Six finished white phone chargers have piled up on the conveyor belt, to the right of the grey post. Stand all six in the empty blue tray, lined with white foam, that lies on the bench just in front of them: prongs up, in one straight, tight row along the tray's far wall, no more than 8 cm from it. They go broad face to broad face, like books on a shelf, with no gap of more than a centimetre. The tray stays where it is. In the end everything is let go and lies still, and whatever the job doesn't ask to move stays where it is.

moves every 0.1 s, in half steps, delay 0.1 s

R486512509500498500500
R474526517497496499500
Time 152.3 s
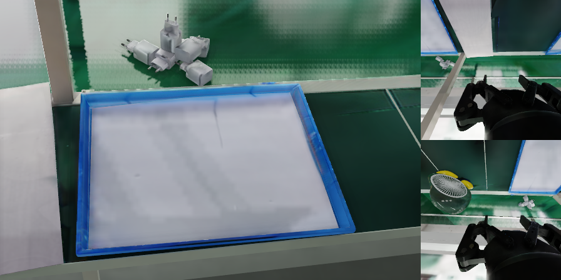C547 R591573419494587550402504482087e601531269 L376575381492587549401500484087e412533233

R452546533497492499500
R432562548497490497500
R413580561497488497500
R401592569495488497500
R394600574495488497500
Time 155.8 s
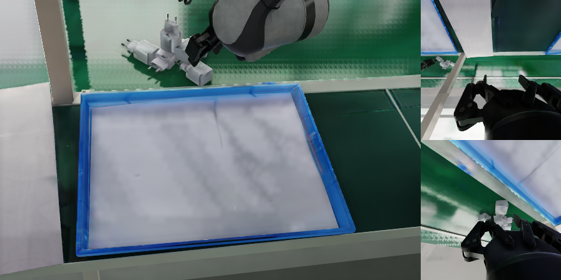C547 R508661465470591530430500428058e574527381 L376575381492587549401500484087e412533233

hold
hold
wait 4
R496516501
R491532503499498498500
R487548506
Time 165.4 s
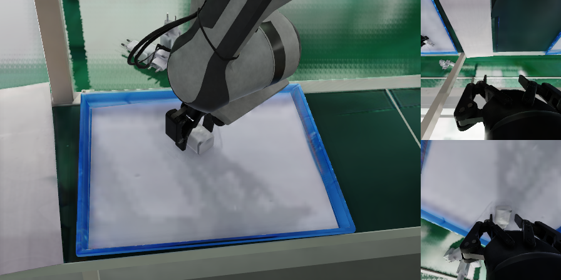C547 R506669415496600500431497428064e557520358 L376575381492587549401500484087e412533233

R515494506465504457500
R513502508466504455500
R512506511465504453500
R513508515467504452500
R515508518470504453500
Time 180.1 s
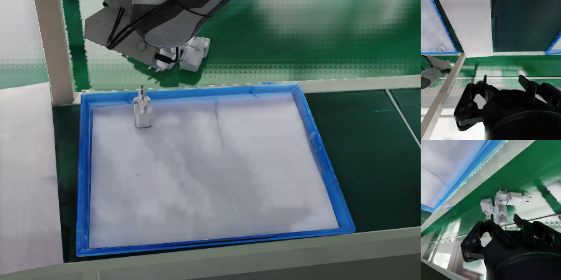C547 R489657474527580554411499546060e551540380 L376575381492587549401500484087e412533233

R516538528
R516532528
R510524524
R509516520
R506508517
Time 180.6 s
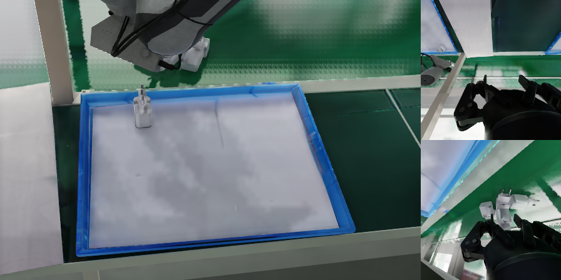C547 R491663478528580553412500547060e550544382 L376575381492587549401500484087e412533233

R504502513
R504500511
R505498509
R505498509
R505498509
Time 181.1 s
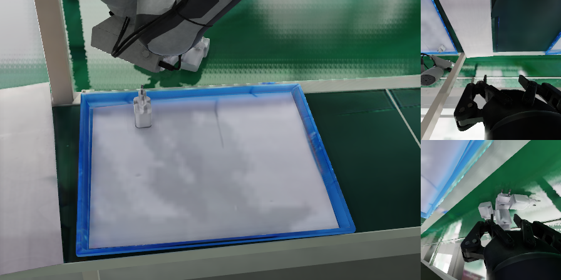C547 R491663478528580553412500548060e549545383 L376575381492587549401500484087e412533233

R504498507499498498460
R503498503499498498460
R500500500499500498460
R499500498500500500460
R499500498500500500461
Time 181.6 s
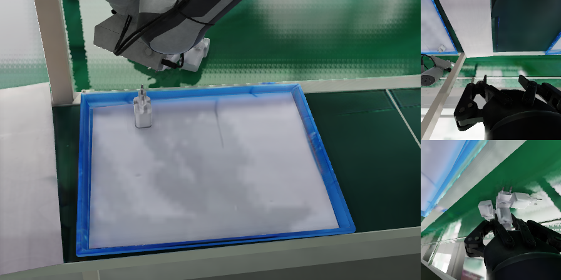C547 R492663479528580553412500547039e550545383 L376575381492587549401500484087e412533233

R499502498500500500461
R499500498500500500461
hold
R499484498
R499466498
R502454493495494497490
R503446484491488497490
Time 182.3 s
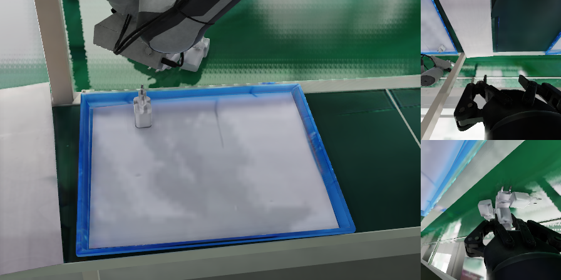C547 R491661480527580554410501544039e551543383 L376575381492587549401500484087e412533233

R509452472484480495490
R516462461479474494490
R520474453475470496490
R523480448475468496490
R523484444473464496490
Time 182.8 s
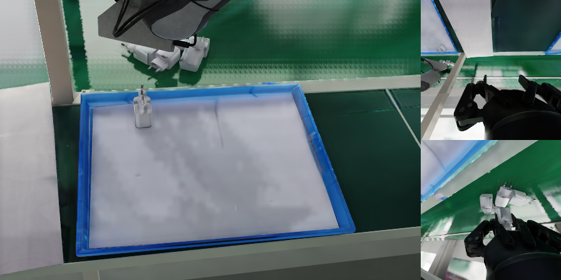C547 R491656478522584550405508529039e555539382 L376575381492587549401500484087e412533233

R522484440473460496490
R523484435472454497490
R523484431470448498490
R525484422468436498490
R525484416466424499490
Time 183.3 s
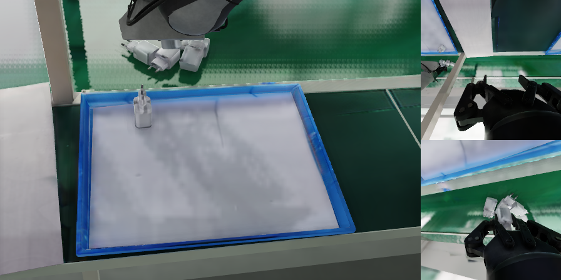C547 R492656470507592539401512489039e564534383 L376575381492587549401500484087e412533233

R525484410469414502490
R522484408470408506490
R521486413476412510490
R519490418481418513490
R516494427487428513490
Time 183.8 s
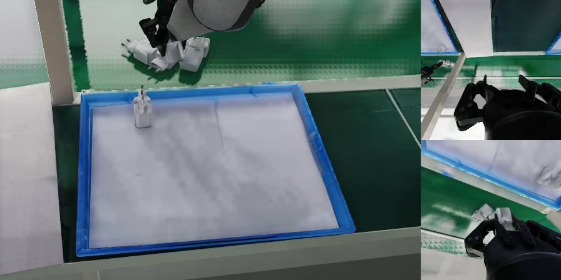C547 R494655459485596522423502437039e577530384 L376575381492587549401500484087e412533233

R511496431490436514490
R505500439492446513490
R501502445492454513490
R497506453494460515490
R496506455494466515490
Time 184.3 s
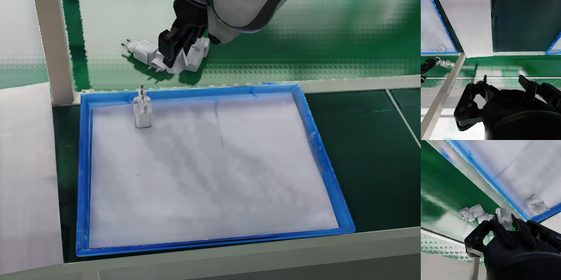C547 R495655452473595512448496414039e588530386 L376575381492587549401500484087e412533233

R496508457496468514490
R496506457496470514490
R494506458496472514490
R494504458496472514490
R494504458497472516490
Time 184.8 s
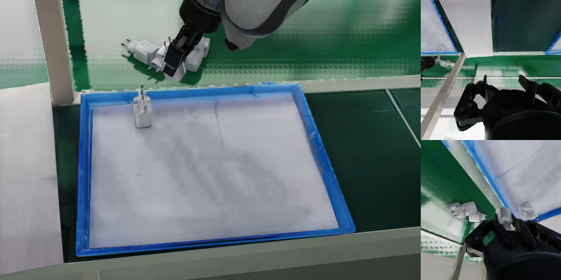C547 R494656447464593506467493406039e596534389 L376575381492587549401500484087e412533233

R496504457497472516490
R496504457499472517490
R496504455499472517490
R495504453501472516490
R494502451501472516490
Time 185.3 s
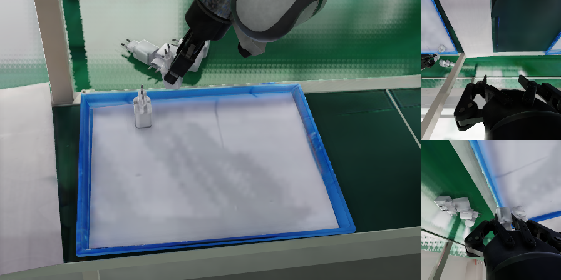C547 R494657443457590500483492402039e603538392 L376575381492587549401500484087e412533233

R494502451504472518490
R495502449504472518490
R495504449504472518490
R495506447504472518490
R493508448506472519490
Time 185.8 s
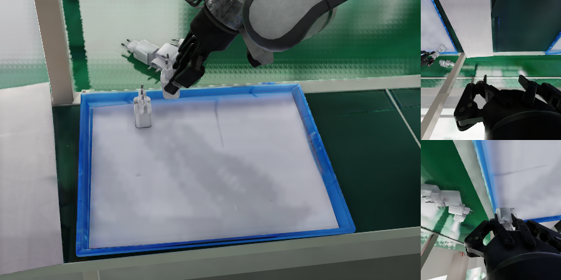C547 R493658438449586495501495400039e610543394 L376575381492587549401500484087e412533233

R490508446506472519490
R486520452504478518490
R480528458503484514490
R477536468501490510490
R478542473499494504490
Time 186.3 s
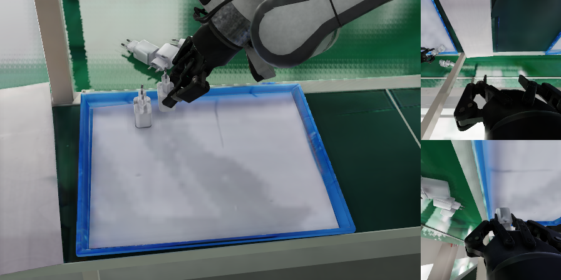C547 R491662432443581491514499401039e615550397 L376575381492587549401500484087e412533233

R482534479
R485522486
R489512493
R494508496
R498508494
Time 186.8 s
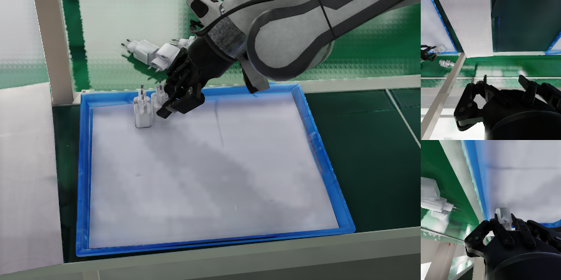C547 R489665431442581490515499401039e613553399 L376575381492587549401500484087e412533233

R497510492
R497508492
R498504494
hold
hold
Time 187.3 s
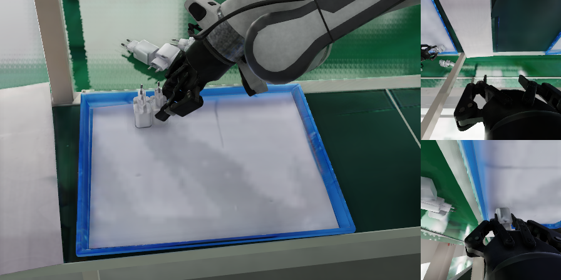C547 R488666430442581490516499401039e613553399 L376575381492587549401500484087e412533233

hold
hold
hold
hold
hold
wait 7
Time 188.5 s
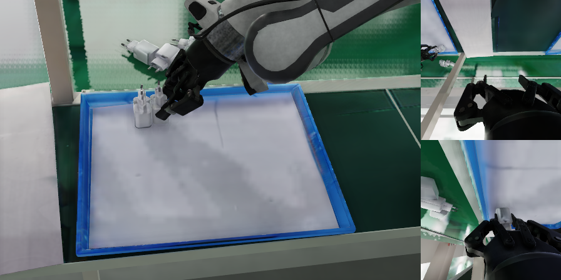C547 R489666430442581490516499401039e612553399 L376575381492587549401500484087e412533233

R501500497
R500500500
R500502500
hold
R500504500
R500504500
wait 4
R498502501500500500526
R498500501500500500526
R499500503500500500526
R499500503501500502519
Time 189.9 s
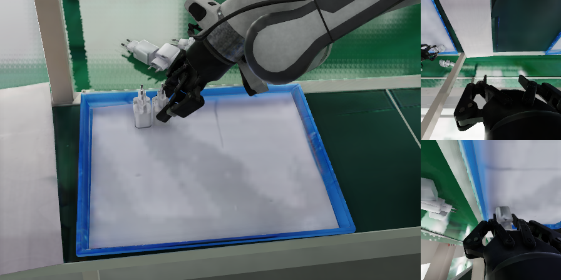C547 R489666430443581490516499401055e612553399 L376575381492587549401500484087e412533233

R499500503501500502510
hold
hold
R501498497
R504496492
R510486492
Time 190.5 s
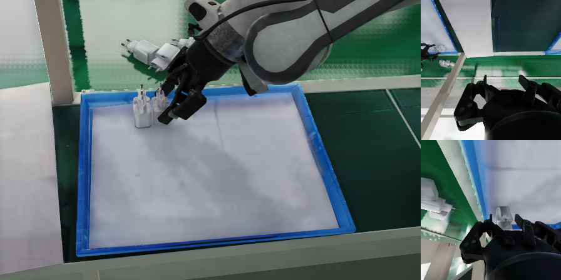C547 R489666430442581490516499401065e613552399 L376575381492587549401500484087e412533233

R519476494
R530462494
R539448496
R544440494
R550438492
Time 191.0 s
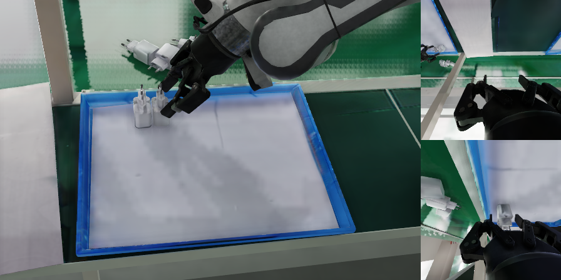C547 R491661432441580492514501401065e616551397 L376575381492587549401500484087e412533233

R545446508500500494500
R541454527503504489500
R520476554508510485500
R503494577511514482500
R489510592513518481500
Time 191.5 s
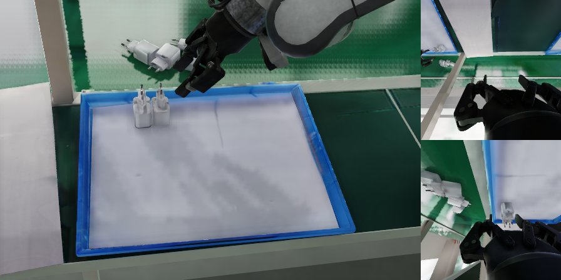C547 R497655439444583498510504401065e617546393 L376575381492587549401500484087e412533233

R477518601514520485500
R468518606516520490500
R467518608518520496500
R467518615518522503500
R465522617518524504500
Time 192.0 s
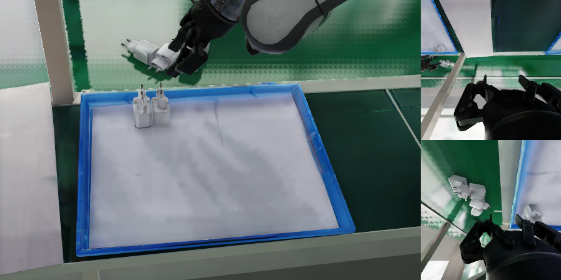C547 R491658460448584515496516401065e600544396 L376575381492587549401500484087e412533233

R463522605511526507500
R461522591504530507500
R462522568493534504495
R464526550486538503495
R470526531478540499495
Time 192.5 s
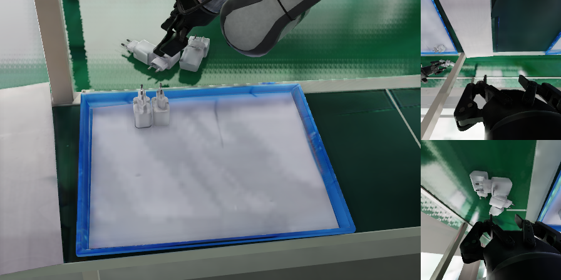C547 R485659474450582527479519404060e587546398 L376575381492587549401500484087e412533233

R475528519476540498500
R484528508475538494500
R492526503473538490500
R498524501473536488500
R500522500473536488500
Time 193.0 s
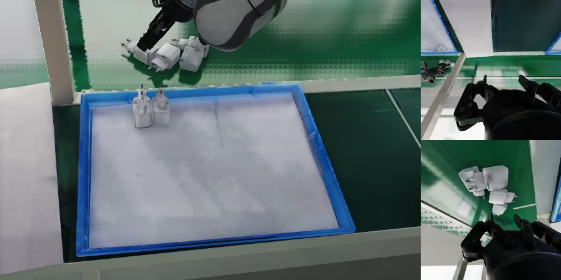C547 R479661477457586527457507410059e577546397 L376575381492587549401500484087e412533233

R501524504475532489500
R502528506477528489500
R506530511484520491500
R507532515487512492500
R509532508489508493500
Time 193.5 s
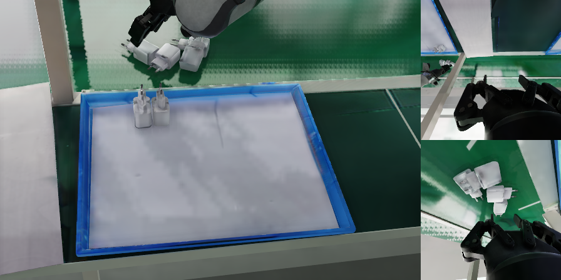C547 R478661480463589527446503416059e572546396 L376575381492587549401500484087e412533233

R509534503490506495500
R508536497489504497500
R506536494489504497500
R506536492489504497500
R507534489490502495500
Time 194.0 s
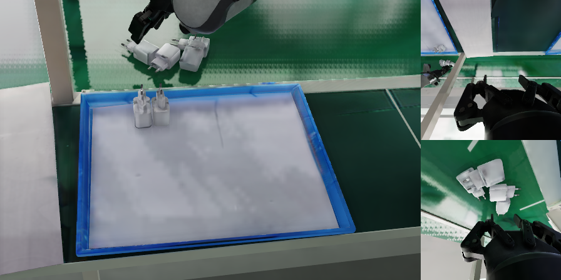C547 R478662480464590526445502417059e571547396 L376575381492587549401500484087e412533233

R504528492492502496500
R501518496
R500508500
hold
hold
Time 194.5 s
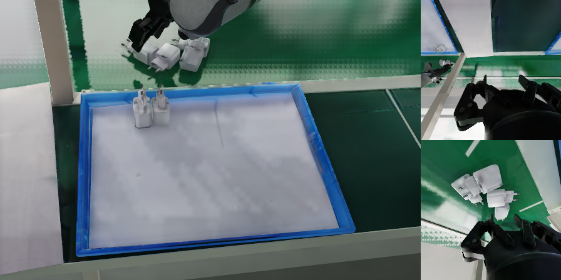C547 R478665480465591523444500417059e571549397 L376575381492587549401500484087e412533233

hold
hold
hold
hold
hold
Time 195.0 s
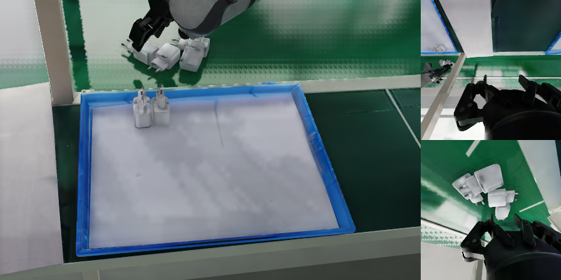C547 R478665480466591523444500417059e571549397 L376575381492587549401500484087e412533233

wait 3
R499508498500498500500
R500516500
R496526501
R492536503
R489538506
R486534509
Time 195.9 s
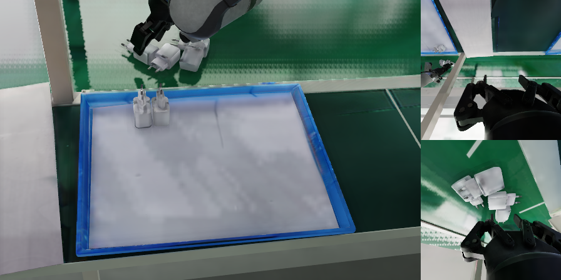C547 R479669479467592523445501417059e570550397 L376575381492587549401500484087e412533233

R487528511
R487520511
R489514510
R488510508
R490506508
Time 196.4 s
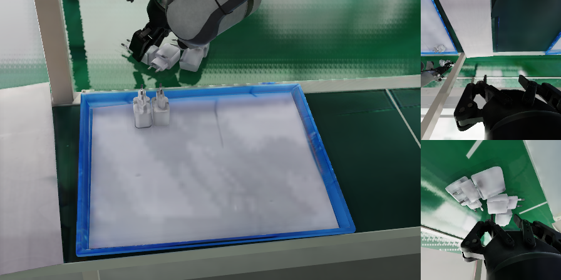C547 R478672480467592522445501416059e569553398 L376575381492587549401500484087e412533233

R490506508
R492506507
R492506507
R492506507502500506460
R493504504501498504460
R497502503501498502460
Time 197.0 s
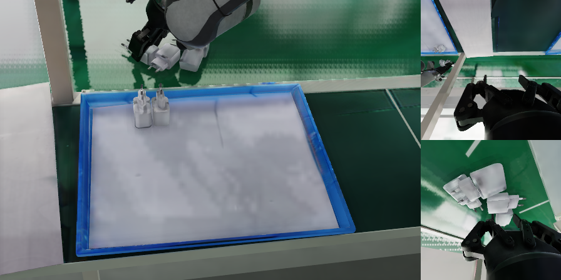C547 R477673480466591523445500416043e568554399 L376575381492587549401500484087e412533233

R498498501501500502460
R500496500501500502461
R499498498500500500461
R501498497500500500461
hold
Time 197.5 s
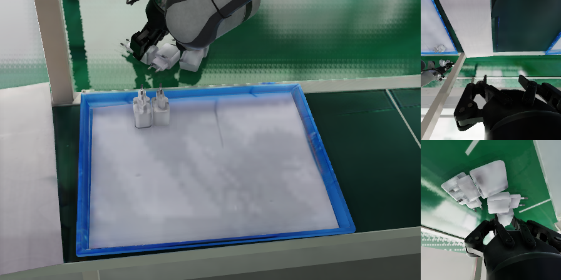C547 R477673481465591523446501416039e569554399 L376575381492587549401500484087e412533233

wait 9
R502480499
R502462499
R495452491501498502490
R492446482503496503490
R489458466504494505490
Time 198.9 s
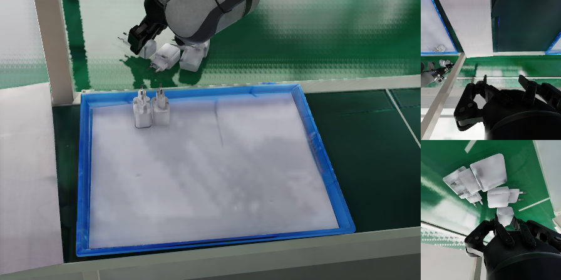C547 R475668481463590524446500416039e569553398 L376575381492587549401500484087e412533233

R486470458507492508490
R490482453507490508490
R496490451508490506490
R506490454506492504490
R513488458504492501490
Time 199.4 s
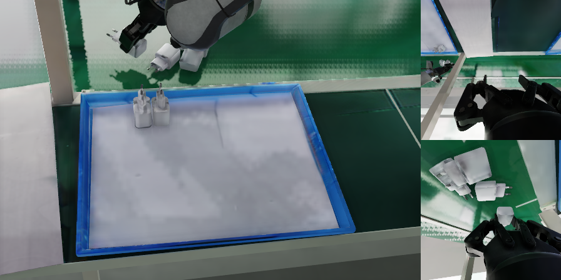C547 R470664474456586526451500413039e570549396 L376575381492587549401500484087e412533233

R525484462504494499490
R532482464503496497490
R540480461501496496490
R546480461500496494490
R554480459497496492490
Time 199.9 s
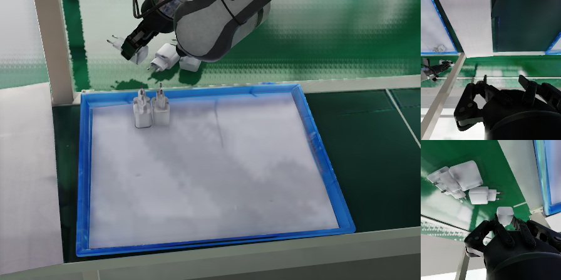C547 R474663468455586525453501412039e573544394 L376575381492587549401500484087e412533233

R559480457497496491490
R573478448496496489490
R585478440495496485490
R602478420492496484490
R617480404492496484490
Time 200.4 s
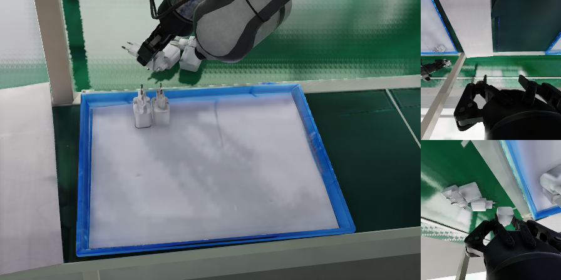C547 R484660459457588522454500411039e579536390 L376575381492587549401500484087e412533233

R626486386495496485490
R631492376498496488490
R629496370499496492490
R627498369503496495490
R626500378504496494490
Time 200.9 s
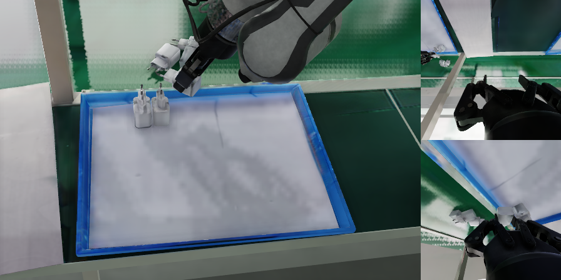C547 R506661436460590518456498410039e587524379 L376575381492587549401500484087e412533233

R622502385504498494490
R606510408506498494490
R590516430506498494490
R561522463507498496490
R534524487505500496490
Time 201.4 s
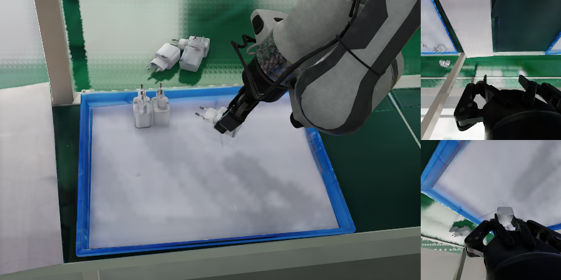C547 R521664419461590517458499409039e589519373 L376575381492587549401500484087e412533233

R516524505505500496490
R506526513
R503520514
R503516514
R503512514
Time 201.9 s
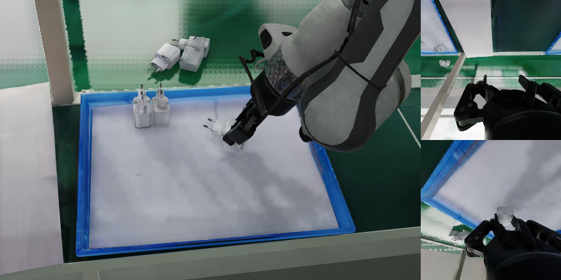C547 R523667418462591518458500409039e586519373 L376575381492587549401500484087e412533233

R503508516
R503508516
R501508516
R500506513
R497504511
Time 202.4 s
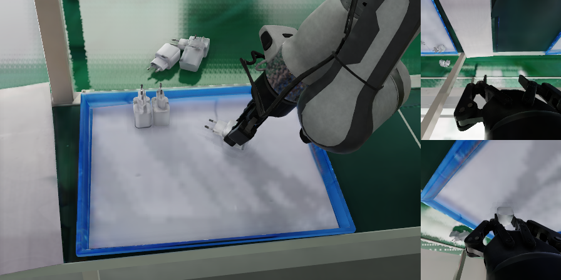C547 R523668419462591519458501409039e585520374 L376575381492587549401500484087e412533233

R498502507
R497502505
R499500503
hold
hold
